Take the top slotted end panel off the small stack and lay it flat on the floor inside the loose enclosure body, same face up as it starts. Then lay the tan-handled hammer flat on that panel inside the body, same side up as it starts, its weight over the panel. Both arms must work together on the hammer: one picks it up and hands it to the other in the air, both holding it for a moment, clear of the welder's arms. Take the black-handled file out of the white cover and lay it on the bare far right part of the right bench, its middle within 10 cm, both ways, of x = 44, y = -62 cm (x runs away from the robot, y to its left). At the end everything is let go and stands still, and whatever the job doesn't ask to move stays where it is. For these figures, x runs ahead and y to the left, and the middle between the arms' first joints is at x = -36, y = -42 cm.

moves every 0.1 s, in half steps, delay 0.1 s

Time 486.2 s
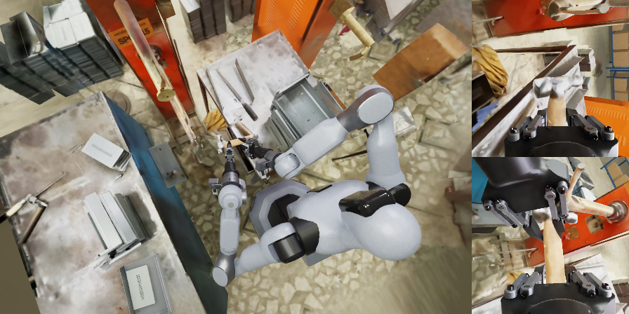C581 R507775315438560550495433574031e612676322 L497772312496555584495416555029e495777172

R484474508504502508490
R484474508504502508490
R484474508503500507490
R484474508503500507490
R484474508503502507490
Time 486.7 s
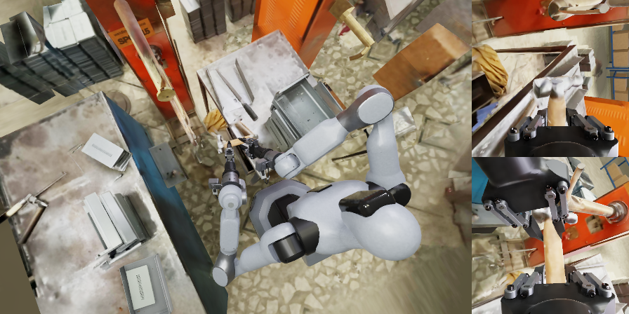C581 R507775315437560550495433574031e612676322 L497772312496555584495416555029e495777172

R484474508505502506490
R483474510505500506490
R483474510504500508490
R484474508503500507490
R484474508503502507490
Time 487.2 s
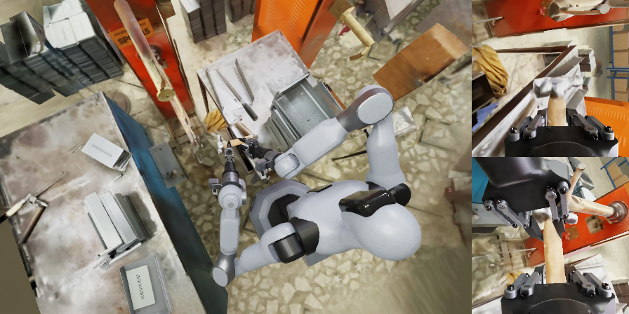C581 R507775315438560550495433574031e612676322 L496773312496555584495416555029e495777172

R484474508504502508490
R484474508504500508490
R484474508503500507490
R484474508503500507490
R484474508503502507490
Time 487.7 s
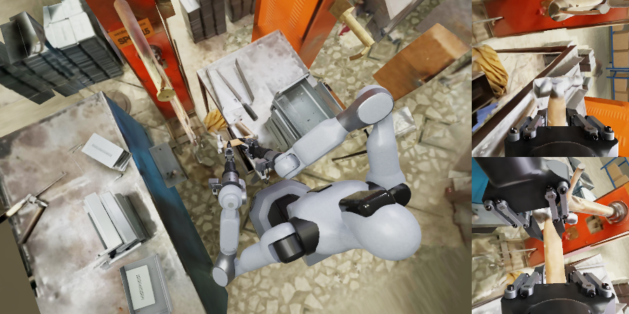C581 R507775315438560550495433574031e612676322 L496772312496555584495416555029e495777172

R484474508504502508490
R483474510504500508490
R483474510504500508490
R486474509503502507490
R486474509503502507490
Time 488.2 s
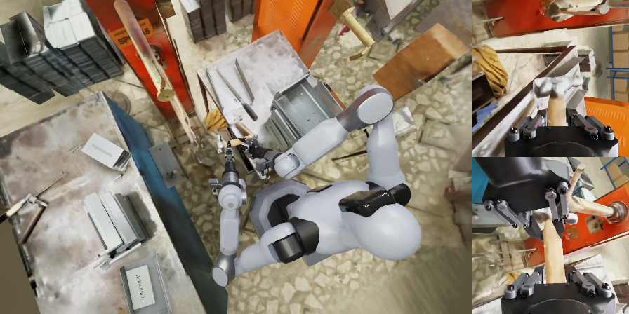C581 R507775315438560550495433574031e612676322 L496772312496555584495416555029e495777172

R484474508504500508490
R483474510504500508490
R483474510503502507490
R484474508503502507490
R484474508504502508490
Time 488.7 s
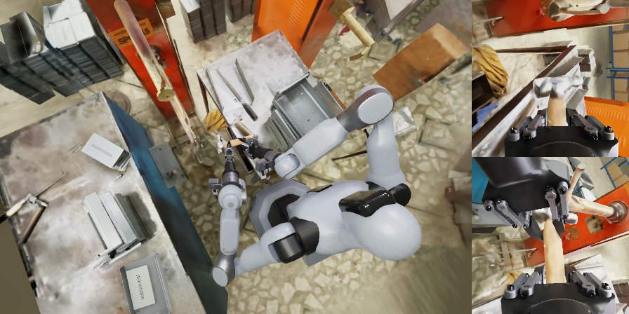C581 R507775315438560550495433574031e612676322 L496772312496555584495416555029e495777172

R483474510504500508490
R483474510503500507490
R486474509503500507490
R486474509504502508490
R484474508504502508490
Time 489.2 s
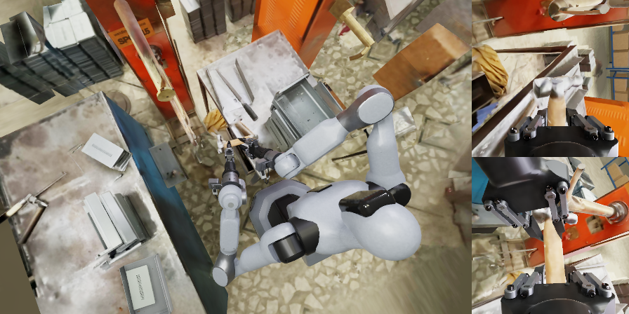C581 R507775315437560550495433574031e612676322 L496772312496555584495416555029e495777172

R483474510504502505490
R483476510503500507490
R483474510504500508490
R486474509504502508490
R486474509504502508490
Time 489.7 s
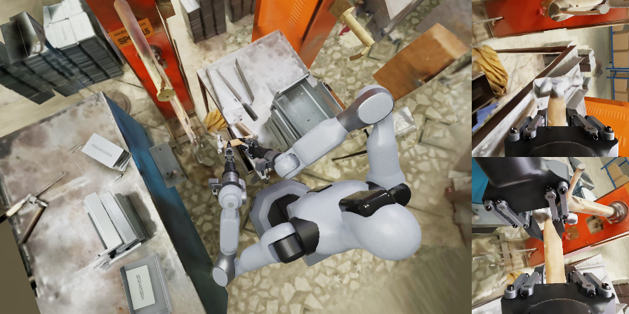C581 R507775315438560550495433574031e612676322 L496772312496555584495416555029e495777172

R484474508503500507490
R483474510503500507490
R483474510504502508490
R483474510504502508490
R483474510503500507490
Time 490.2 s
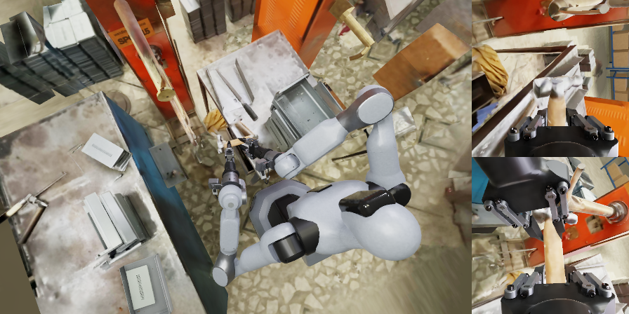C581 R507775315438560550495433574031e612676322 L496772312496555584495416555029e495777172

R483474510503500507490
R483474510504502508490
R484474508504502508490
R486474509504502508490
R485474511503500507490
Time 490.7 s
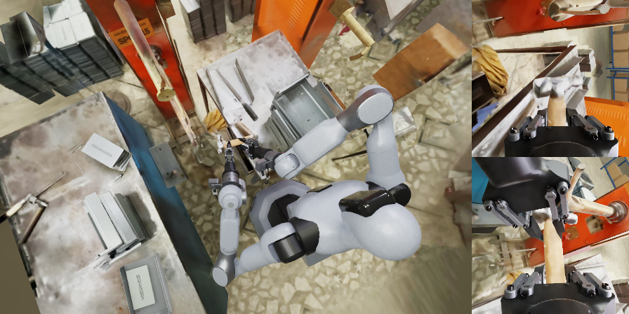C581 R507775315438560550495433574031e612676322 L496772312496555584495416555029e495777172

R483474510503500507490
R483474510504502508490
R483474510505502506526
R483474510503502507526
R484476508503500507522
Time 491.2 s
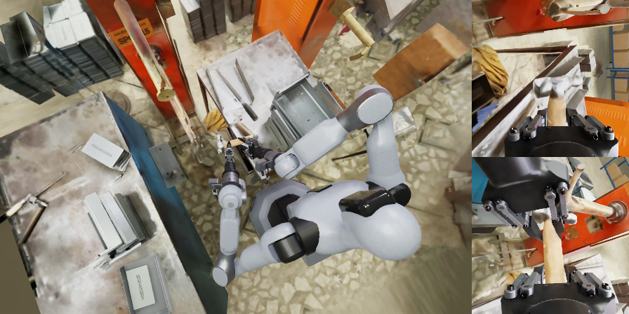C581 R506774315437559550496433574049e612676322 L496773312496556583495417555029e495777172

R488482506504500505507 L500496503
R491484506 L500496503
R491484506 L500496503
R491484506 L499496502
R491484506 L499494502
R491484506 L499494502
R492488504 L499494502
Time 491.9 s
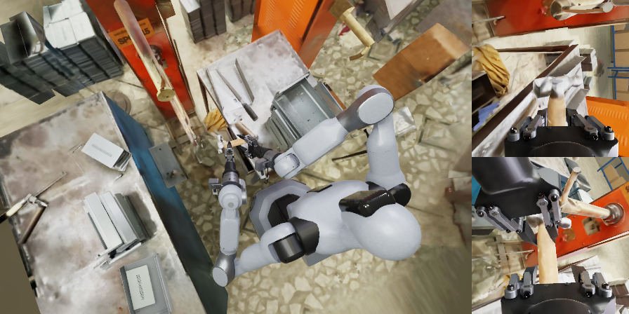C581 R505773316437558551497432573055e613675322 L497773312497556583495417555029e495777172

R511472488 L499494502
R530452475 L499496502
R542446466
R528472475
R528470485495500504500 L475502480500492497490
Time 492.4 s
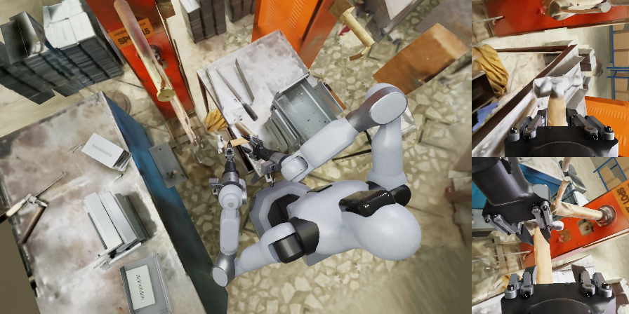C581 R511764312436557552498432573056e618671321 L497773312496555583495417555029e496777172

R539458491488504506500 L453506459499484494490
R544446487490504507500 L445506450500480493490
R528468488494502505500 L468502469501488496490
R520474502490502507500e549480493 L468502469500488497490
R525472516483506510500e570484496 L456504458499484494490
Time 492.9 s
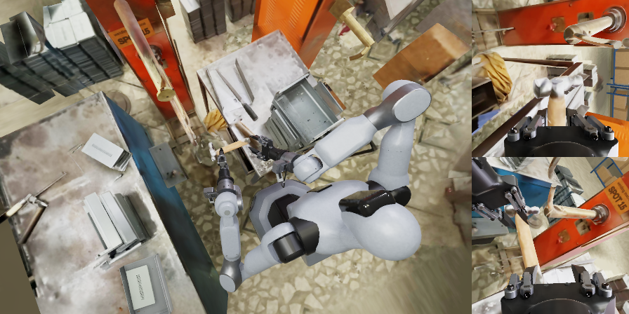C581 R519755310434557549504438578056e631667321 L487774303489556582485417554029e503780166

R530464527485508511500 L445506450499482494490
R519482514490504507500 L463504469500488497490
R518480513489504509500 L465504467499488494490
R522474518483506510500e565496492 L457504457499484494490
R524468525482508512500e573496488 L443506449499480494490
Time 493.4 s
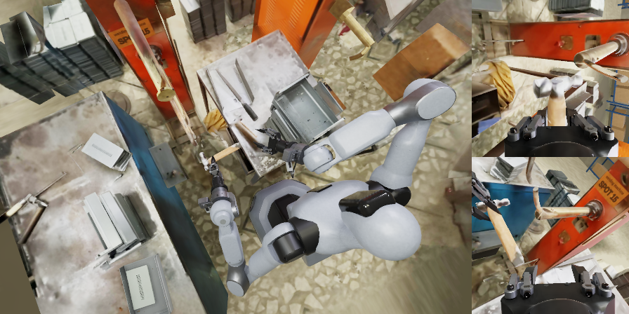C581 R525747315431557544515451586056e649666322 L475776292480558579473419552029e511782161

R517480517490504507500 L465504467500488497490
R517484514488504506500 L467504464500488497490
R522476518483506510500 L461504452499484494490
R526468526483508513500 L452504443499480494490e526494477
R517480514490504507500e541500488 L469502465500486497490e514490481
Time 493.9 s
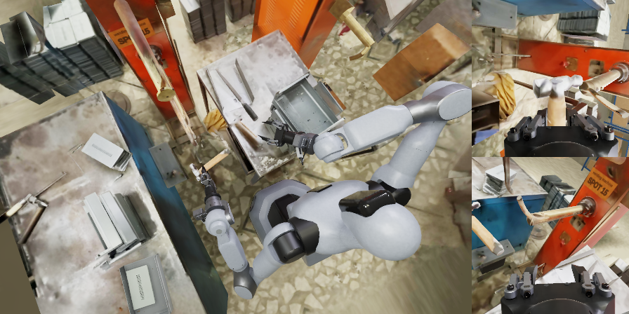C581 R529740321429557541523463590056e663668321 L466777282473559576463421549029e518783158

R516482512488504506500e541498485 L471502462500488497490
R522474521485506511500 L463502449501484496490
R525468528482508514500 L454504437499480494490
R516482516487506508500 L473502463500488497490
R519478521490506507500 L474500461500488497490
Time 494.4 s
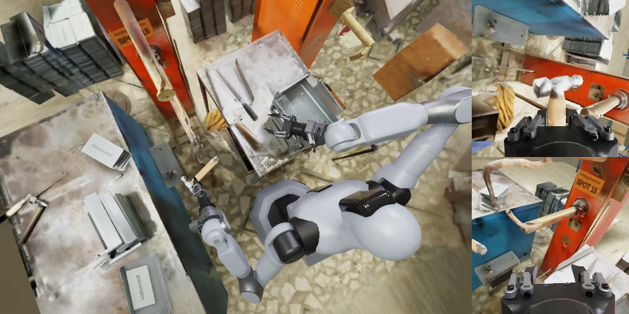C581 R534734325426555538530477592056e677672318 L457778270465561571454423543029e524782154

R529470528486506512500e558520481 L468500445500484497490e524490478
R535464537484508516500e568526478 L462500433501480496490e528488475
R522480524491506509500 L476502458500488497490
R527482527493504510500 L477500456500488497490
R539476535492504514500 L475500442498484496490
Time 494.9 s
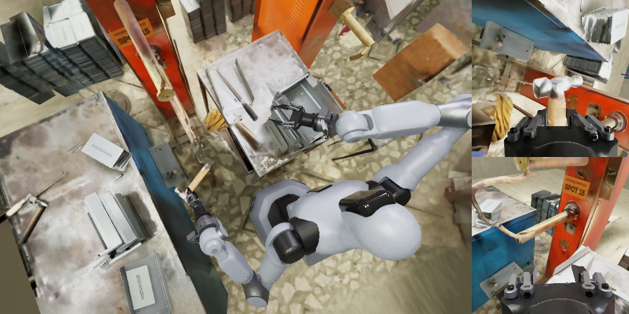C581 R541727332422551537537490592056e689678315 L451778259458562566447424537029e529781151

R548474547492508514500 L467500429498480496490
R528486525494504508500 L479500458500488500490
R530486527499504509500 L480500456501488498490e519490484
R542484538500504510500e548536471 L478498442500484497490e521486481
R550484543499506512500e553544464 L469498426497480498490
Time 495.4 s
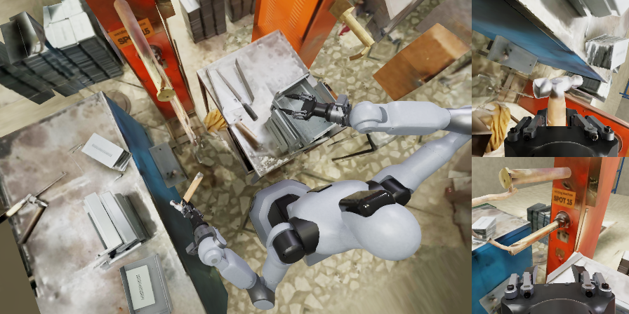C581 R550721341419544538541497591056e702688310 L445778245451563560440426530029e535781149

R532490528499504509500 L481498454498488499490
R532492528501502508500 L481500454501488498490
R544488539505504511500 L478500442500484497490
R552490547503506512500 L471500427498482496490e518488486
R532496528501502506500 L481498454498488499490
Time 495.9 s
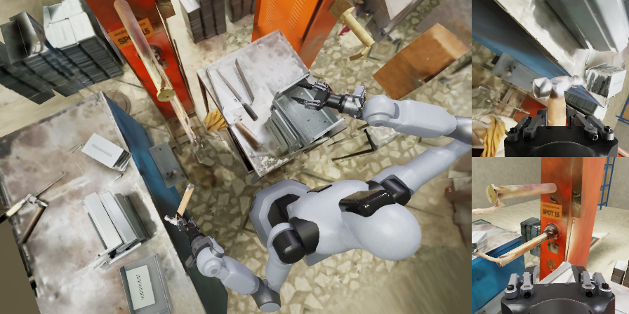C581 R561716351416534543545499589056e712699303 L439778231445565552435427522029e539779147

R532496531501502506500 L481500454500488497490
R542490540505504511500 L478498442500484497490
R553490550503506512500 L471498427500480497490
R532498528501502508500 L481500454500488500490
R532494531501504508500 L481500454500488497490
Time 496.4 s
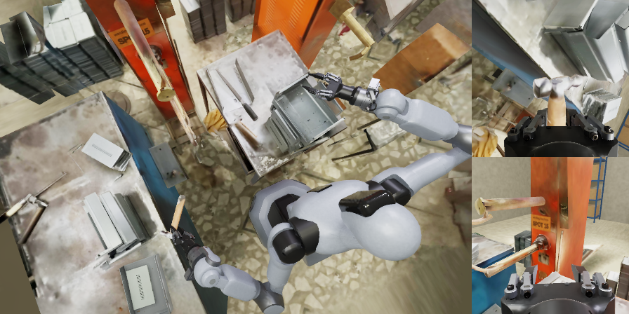C581 R571713361415525546548499588056e719711296 L434778217440567544431429514029e542778145

R542492538503504510500 L476500441500484497490e506484485
R553488550505506511500 L470498429500482497490e506482485
R534496532503504507500 L484500454500490497490
R512502511 L481500454500488497490
R498506499 L475502442500486497490
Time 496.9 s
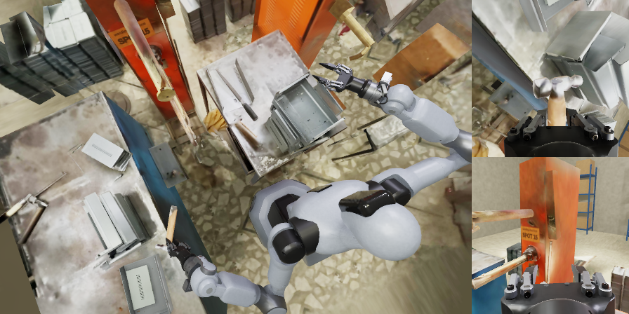C581 R580711369415517550551500586056e722718291 L428779203437569537428431505029e543775143

R498506499 L467502429498482496490
R498506499 L480502456500490497490
R498504499 L479500458500490497490
R498504499 L474504444501486496490
R498504499 L466504431499484494490
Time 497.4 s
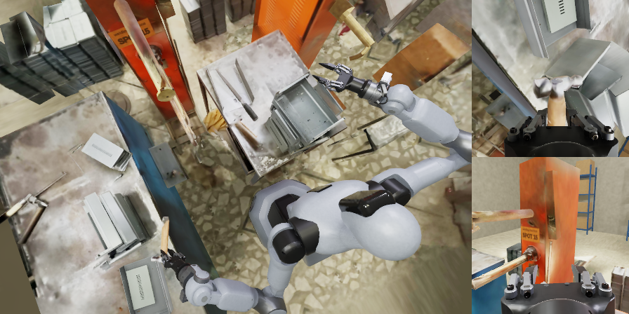C581 R580711369415517550551500586056e722718291 L422780191436571529426433497029e542774142

R498504499 L478502455500490497490
L477502456500490497490
L471506445501488496490
L463508431499484494490
L477506456501490496490
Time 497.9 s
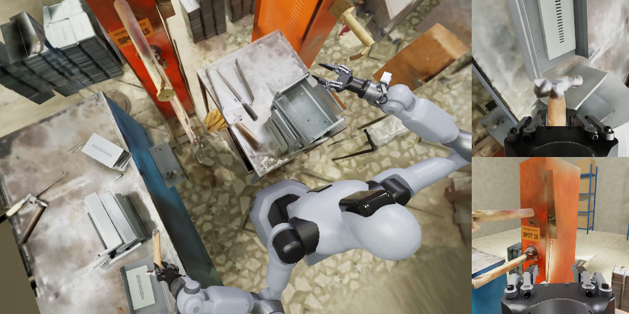C581 R580711369415518550551500586056e722718291 L414782175436574521424437487029e538771140

L478506459501492496490
L470508446501490496490
L464510434500486493490
L476506458501490496490
L475506460501492496490
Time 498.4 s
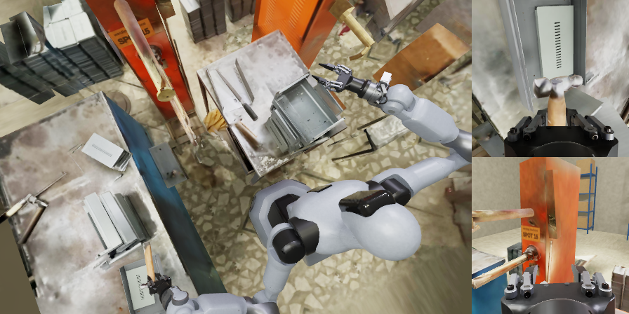C581 R580711369415518550551500586056e722718291 L409784164437576516422440481029e533769139

L467510447502490494490
L463510439500488493490
L476506458501492496490
L481504469500494497490
L481504469500494497490
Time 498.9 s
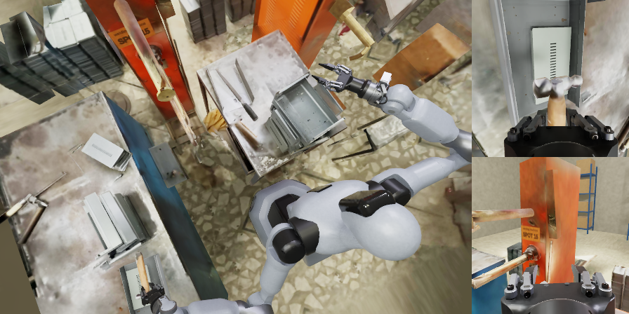C581 R580711369415518550551500586056e722718291 L402787152440579512421445473029e527765138

L481504469500494497490
L484502474500494497490
L485500479
L487498483501498498490
L491500486
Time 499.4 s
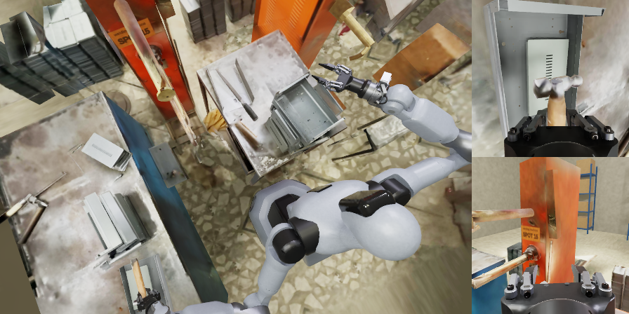C581 R580711369415518550551500586056e722718291 L398789147442581510421447470029e524763138

L493498490500498500490
L491498491
L491498491500498500490
L493498490
L495496494
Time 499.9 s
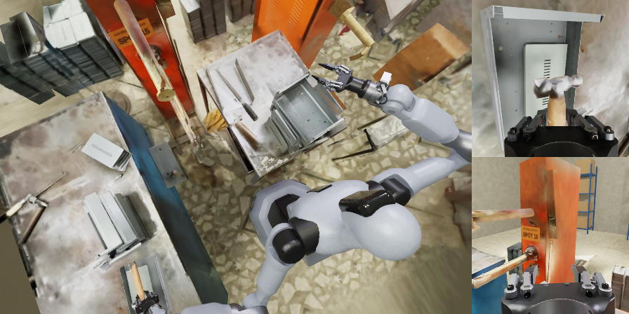C581 R580711369415518550551500586056e722718291 L397790144442581509421448468029e523763138

L497494498
L497494500
L497494500
hold
hold
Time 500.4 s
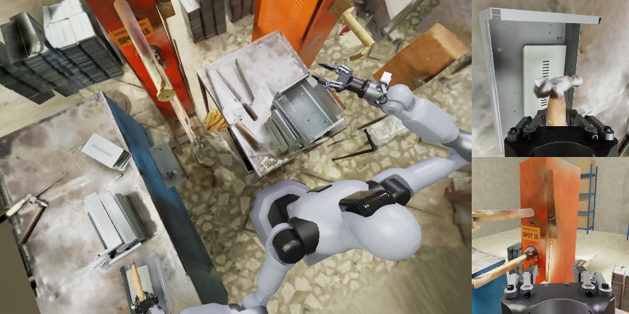C581 R580711369415518550551500586056e722718291 L396789143442581509421447468029e522762138

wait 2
L493528490502500497490
L485556479502502494490
L488574476503502492490
L493552485504502495490
L495544489504502495490e486520519
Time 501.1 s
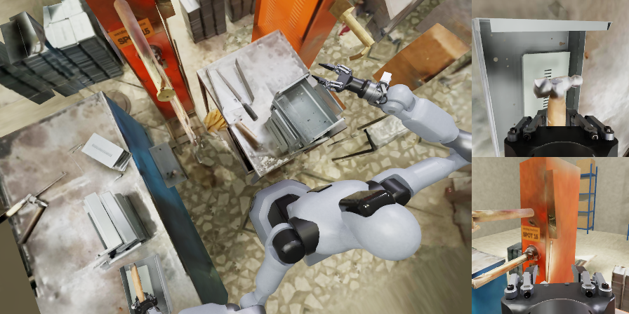C581 R580711369415518550551500586056e722718291 L394799139445583511419450469029e520763140

L493542493e484522523
L494540495
L495534494502502497490
L498530496
L498522499
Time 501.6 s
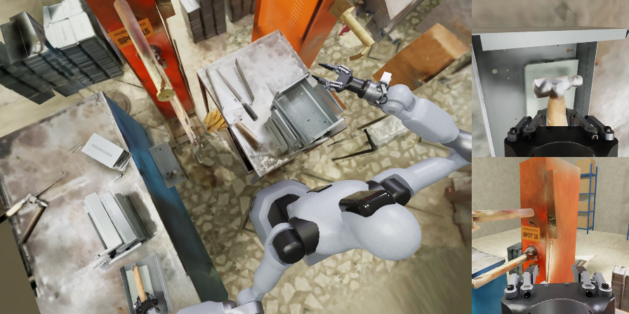C581 R580711369415518550551500586056e722718291 L392807137446583512418452469029e518766143

L499518502
L500518503e495514514
L500520503e495516514
L502518504
L503520500
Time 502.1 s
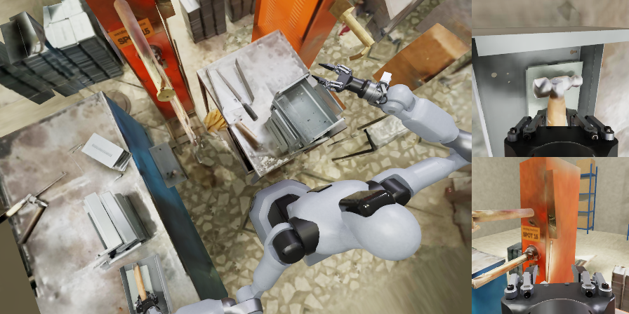C581 R580711369415518550551500586056e722718291 L391811137446583513418452469029e517768144

L503516502
L503510502
L502506501
L502504501501500498518
L503504502501500498518
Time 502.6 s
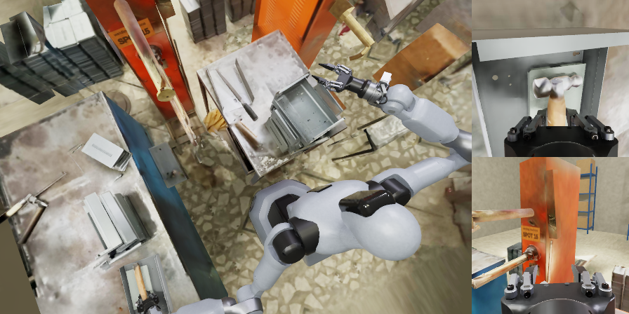C581 R580711369415518550551500586056e722718291 L391812136446583513418452469030e517768144

L502504504501500498514
L506508502
L506510502
L506510499
L507510500
L507510500
L506510502
L506510502
L507510500
L507510500
L507510500
L507510500
L507510500
L504508501
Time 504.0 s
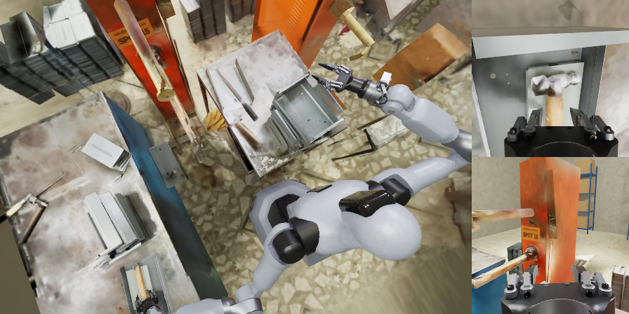C581 R580711369415518550551500586056e722718291 L391812137446583513418452469045e517768144

L503506502
L502504501
L502504501
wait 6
L518472496
L533444492499500502500
L535406486493498510500
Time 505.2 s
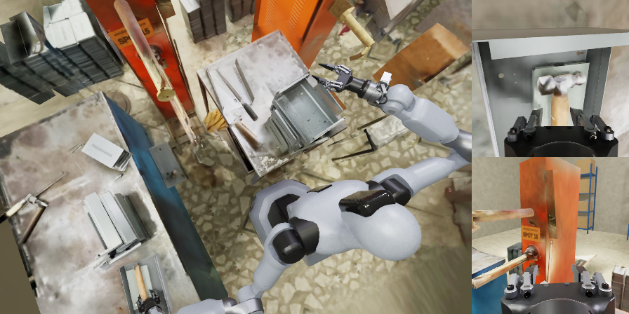C581 R580711369415518550551500586056e722718291 L395808136447584513417453469045e520768143

L535390489491496513500
L538390515491502516500
L544400539491508516500
L538436557493510513500e546496484
L526464566496512509500e539496486
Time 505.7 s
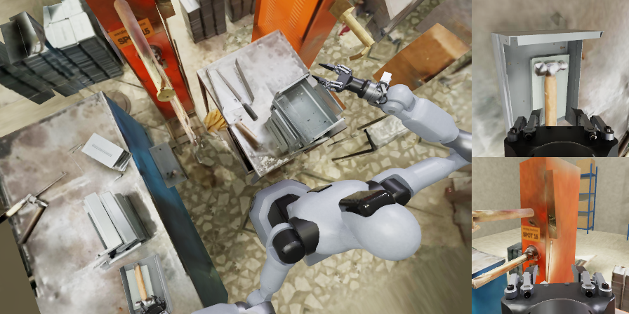C581 R580711369415518550551500586056e722718291 L405785142438578510423442473045e530768140

L526484566495514506500
L516488546498510506500
L517490549498510506500
L520488561498512506500
L523486571499514509500e526504499
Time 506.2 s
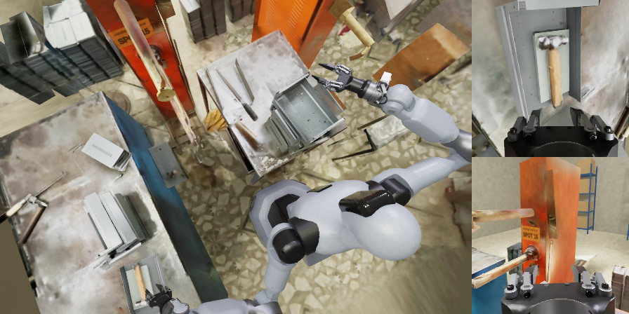C581 R580711369415518550551500586056e722718291 L411783155436576514423439481045e536770139

L517490549498510506500e521498495
L519494546498510503500
L521490560498514506500
L526490570500516507500
L515492551498512506500
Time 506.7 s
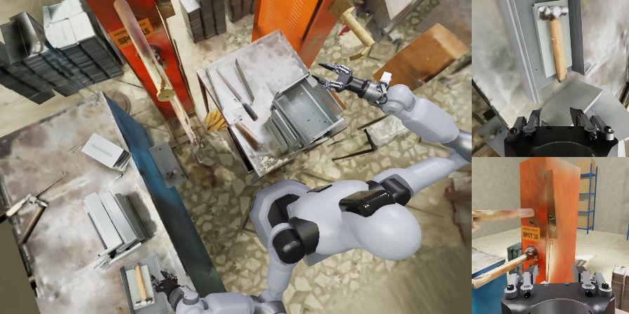C581 R580711369415518550551500586056e722718291 L417780171434572522425435491045e541772140

L515492551498512506500
L521492560498514506500
L526492570500516507500
L518494550501512506500
L518494550499512504500
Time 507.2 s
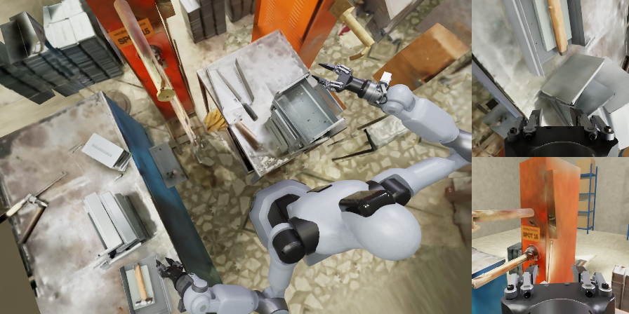C581 R580711369415518550551500586056e722718291 L421779185434569529427431499045e544774142

L522494562498516506500
L526494573500520507500
L518496550499512504500
L518496547499512504500
L523496561500518507500
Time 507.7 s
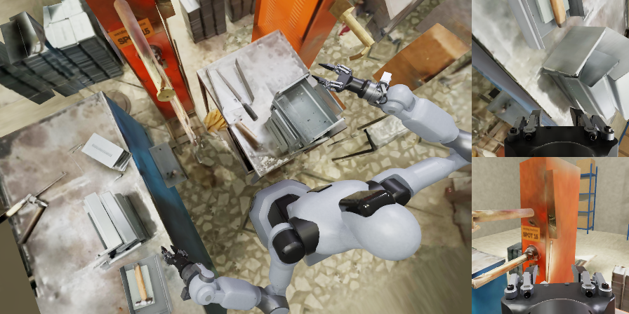C581 R580711369415518550551500586056e722718291 L426778199435567536431428508045e545776143

L526496570500520507500
L518496550499514504500
L518496550499514504500
L522498562501518506500
L527498572500520507500
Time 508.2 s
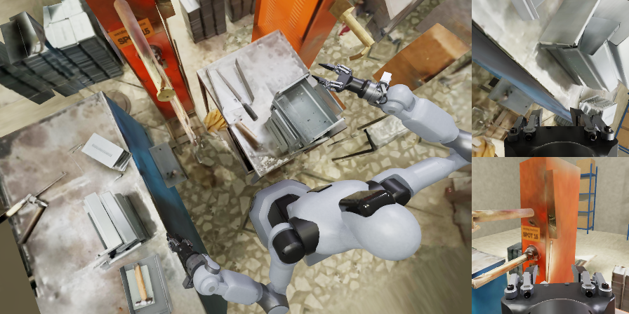C581 R580711369415518550551500586056e722718291 L432778214438564546436425518045e546778144

L519498548499514504500
L521498550499514504500
L523498564501518506500
L526498573500522507500
L519498548499516504500
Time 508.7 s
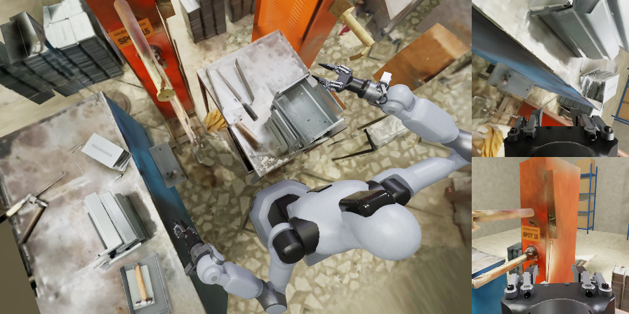C581 R580711369415518550551500586056e722718291 L437778227443562554441423526045e545779145

L519498548499514504500
L524496562501518506500
L529496573500522507500
L518498550499514504500
L519498548499514504500
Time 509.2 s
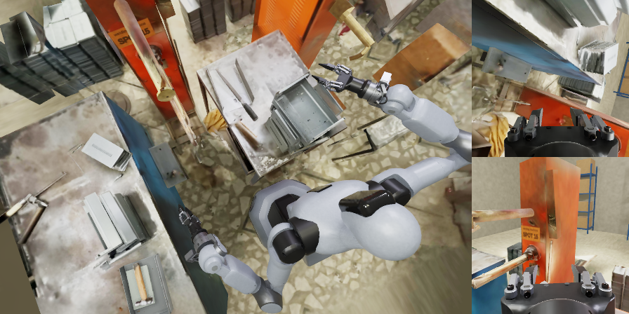C581 R580711369415518550551500586056e722718291 L443778241449560562449421534045e541779146

L523498561500518507500
L530498571500522507500
L521498550499516504500e479510515
L522498548498516506500e479512515
L527498562499520509500
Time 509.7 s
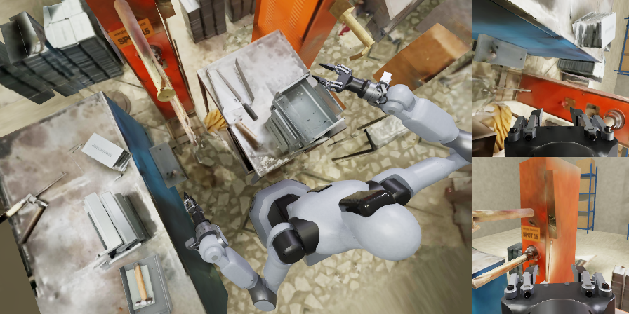C581 R580711369415518550551500586056e722718291 L448779254456558568458419541045e536780148

L533498571499522509500
L523498546501514506500
L526498546499516509500
L531500557496522512500
L538498564496524512500
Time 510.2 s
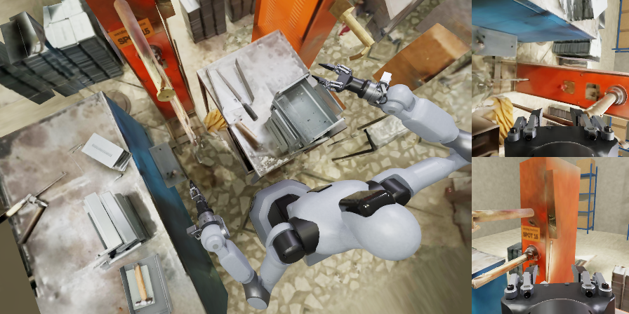C581 R580711369415518550551500586056e722718291 L455779268463556574471417548045e529780150

L537500561493524513500
L543500563493526517500e454496516
L535498550495522514500e466500517
L541498549494524515500
L544500552489526522500
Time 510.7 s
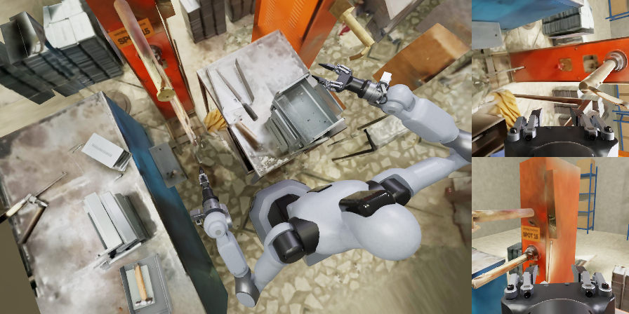C581 R580711369415518550551500586056e722718291 L465779284472557578494418557045e517778153

L534500535493518513500
L535500533494518515500
L541502542491524523500
L554500551490530525500
L553500550488530523500
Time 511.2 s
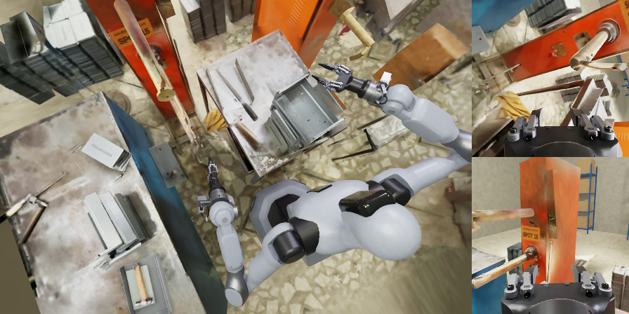C581 R580711369415518550551500586056e722718291 L473780293477558578517424562045e506773155

L554502549488528523500
L552502547488528526500
L554502549490530525500
L553500550490530525500
L549502548487528525500
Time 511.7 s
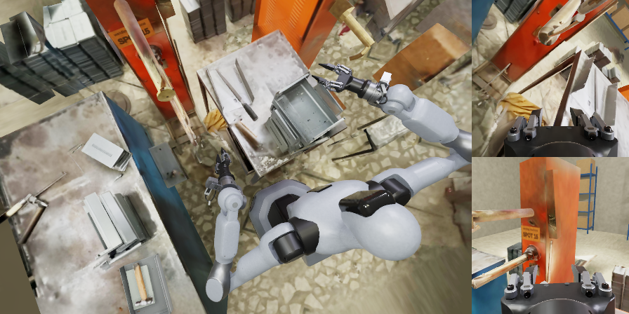C581 R580711369415518550551500586056e722718291 L487780307484562576552440561045e486760166

L549504548487528525500
L548504550488528526500
L547504551490526525500
L533500533495516514500
L531502539499512509500
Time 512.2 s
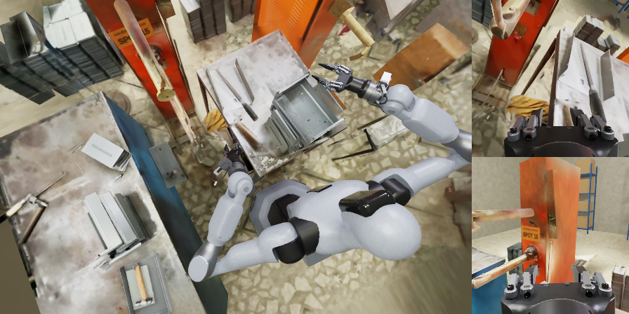C581 R580711369415518550551500586056e722718291 L498781318486567573573457553045e473753184

L534510549495512514500
L546510560495516514500
L531504539497510508500e494506560
L522508541499504504500e493498554
L526514553500504507500
